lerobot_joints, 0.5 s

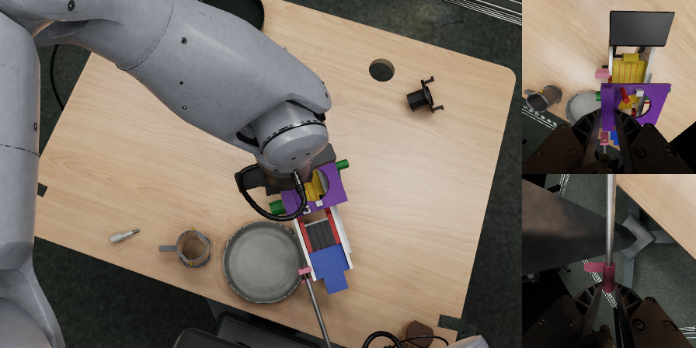R joints -24 -35 -56 -114 88 22 -6, 28 -150 43, -37 32 -87, 61 -63 -49, 16. L joints -9 -71 50 -103 157 -14 38, 305 55 138, -6 -6 -100, 61 -79 1, 18. Camera 93 23 937, 27 9 -96, 33 -95 0
{"right_j1.pos": -23.7, "right_j2.pos": -35.3, "right_j3.pos": -55.6, "right_j4.pos": -114.4, "right_j5.pos": 87.7, "right_j6.pos": 22.3, "right_j7.pos": -6.5, "right_grip.pos": 20, "left_j1.pos": -9.1, "left_j2.pos": -71.1, "left_j3.pos": 49.7, "left_j4.pos": -103.1, "left_j5.pos": 156.7, "left_j6.pos": -14.4, "left_j7.pos": 37.6, "left_grip.pos": 23}

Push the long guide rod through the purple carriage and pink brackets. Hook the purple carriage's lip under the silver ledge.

{"right_j1.pos": -23.7, "right_j2.pos": -35.3, "right_j3.pos": -55.6, "right_j4.pos": -114.4, "right_j5.pos": 87.6, "right_j6.pos": 22.3, "right_j7.pos": -6.5, "right_grip.pos": 0, "left_j1.pos": -6.6, "left_j2.pos": -72.2, "left_j3.pos": 50.6, "left_j4.pos": -100.7, "left_j5.pos": 157.8, "left_j6.pos": -14.4, "left_j7.pos": 36.2, "left_grip.pos": 0}
